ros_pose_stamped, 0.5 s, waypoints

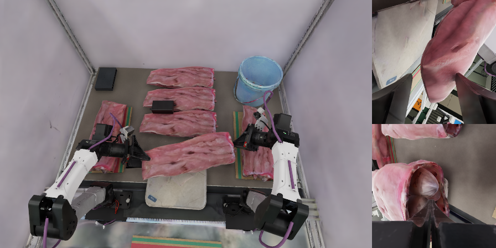R 222 -233 184, 39 67 -63, 1 -69 -73, 0. L 140 137 153, 9 -88 -46, 17 -44 88, 64. Camera -110 -48 968, 47 2 -88, 4 -100 0
right_pose: {position: {x: 0.2223, y: -0.2330, z: 0.1837}, orientation: {x: -0.899, y: 0.077, z: -0.186, w: 0.389}}
right_gripper: {position: 0.0000}
left_pose: {position: {x: 0.1401, y: 0.1373, z: 0.1526}, orientation: {x: 0.849, y: 0.098, z: -0.006, w: 0.519}}
left_gripper: {position: 0.0643}

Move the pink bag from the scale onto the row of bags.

right_pose: {position: {x: 0.2583, y: -0.2017, z: 0.2635}, orientation: {x: -0.872, y: 0.083, z: -0.176, w: 0.449}}
right_gripper: {position: 0.0001}
left_pose: {position: {x: 0.2013, y: 0.1291, z: 0.2460}, orientation: {x: 0.811, y: 0.082, z: 0.005, w: 0.579}}
left_gripper: {position: 0.0519}
